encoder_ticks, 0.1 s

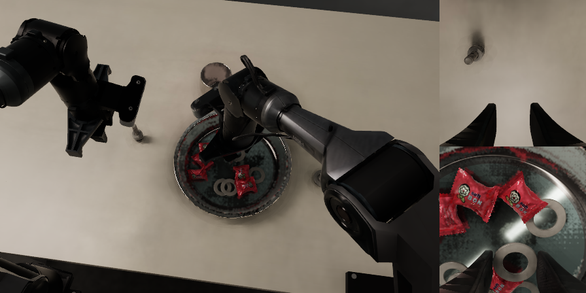R joints 43 124 -88 3 59 -3, 307 -11 37, 0 0 -100, 69 -72 0, 35. L joints -6 92 -64 -2 68 80, 274 228 132, -1 0 -100, -100 4 1, 27. Camera -13 -19 741, 42 6 -91, 13 -99 0
2536,3463,1048,2083,2718,2016,35,1975,3099,1317,2031,2826,2957,27

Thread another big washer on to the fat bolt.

2546,3434,1034,2055,2765,1922,28,1975,3099,1317,2031,2826,2957,27
